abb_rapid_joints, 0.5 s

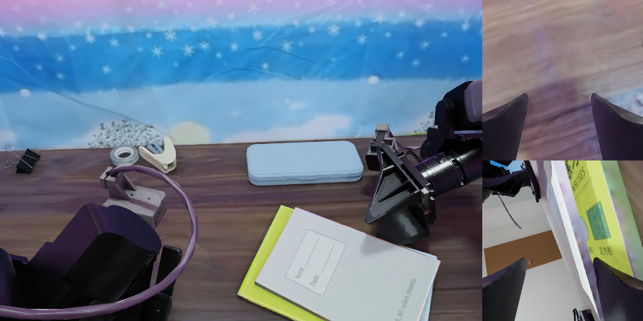R joints 1 127 77 -72 -66 -33, 269 -156 65, -24 91 -35, 6 -35 -94, 70. L joints -57 52 20 -18 -28 -30, 173 160 53, 70 -21 -68, -29 -96 0, 66. Camera -110 38 532, 75 -1 -66, -2 -100 0
T_ROB_R: MoveAbsJ [1.5,126.7,77.0,-72.1,-65.9,-32.6], vmax, fine, tool0;
T_ROB_R: g_MoveTo 69.9;
T_ROB_L: MoveAbsJ [-57.4,52.1,19.7,-18.4,-28.1,-30.3], vmax, fine, tool0;
T_ROB_L: g_MoveTo 66.0;

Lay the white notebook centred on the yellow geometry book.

T_ROB_R: MoveAbsJ [-0.6,132.4,85.7,-77.6,-63.1,-37.3], vmax, fine, tool0;
T_ROB_R: g_MoveTo 70.0;
T_ROB_L: g_MoveTo 66.4;
